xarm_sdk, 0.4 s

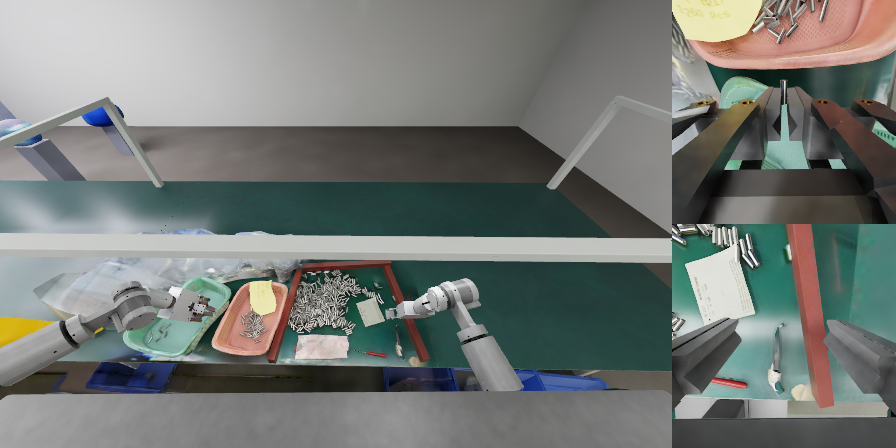R 482 -251 103, 29 0 -96, 1 -100 0, 74. L 493 481 130, 30 -9 -95, -93 17 -31, 5. Base. Camera 103 -1 966, 72 0 -70, 0 -100 -1
right.set_servo_cartesian([482.0, -250.6, 103.0, 180.0, -17.1, 0.3])
right.set_gripper_position(850)
left.set_servo_cartesian([493.3, 481.5, 130.4, -161.9, -1.8, -101.0])
left.set_gripper_position(61)
base.move(0.0, 0.0, 0.0)

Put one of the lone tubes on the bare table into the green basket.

right.set_servo_cartesian([481.9, -250.6, 103.0, 180.0, -17.2, 0.3])
left.set_servo_cartesian([494.7, 506.0, 133.0, -161.8, 0.5, -100.7])
left.set_gripper_position(10)
base.move(0.0, 0.1, 0.0)
